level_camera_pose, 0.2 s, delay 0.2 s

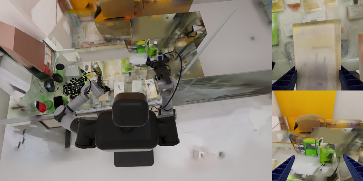R 150 919 579, -20 23 95, 98 -1 21, 103. L -283 1188 389, -1 94 33, 100 0 1, 75. Camera 1206, 1 95 30, 100 -1 0
R538730395480523595598499521103 L429797347499594533600500501075

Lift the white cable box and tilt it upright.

L429797347499594534600500501060
